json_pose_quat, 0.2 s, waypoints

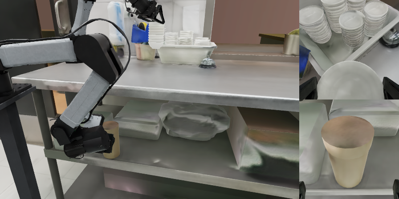R 230 -173 136, 19 90 -40, 98 -21 1, 97. L 452 135 568, 63 50 -59, 59 -80 -5, 73. Camera 422 -825 557, 0 93 -37, 100 0 0
{"right": {"position": [0.230, -0.173, 0.136], "rotation": [0.343, -0.650, -0.528, -0.427], "gripper": 0.097}, "left": {"position": [0.452, 0.135, 0.568], "rotation": [0.164, -0.851, -0.266, -0.422], "gripper": 0.073}}

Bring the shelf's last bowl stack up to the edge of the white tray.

{"right": {"position": [0.246, -0.112, 0.094], "rotation": [0.384, -0.604, -0.571, -0.402], "gripper": 0.098}, "left": {"position": [0.451, 0.121, 0.497], "rotation": [0.147, -0.847, -0.276, -0.429], "gripper": 0.032}}
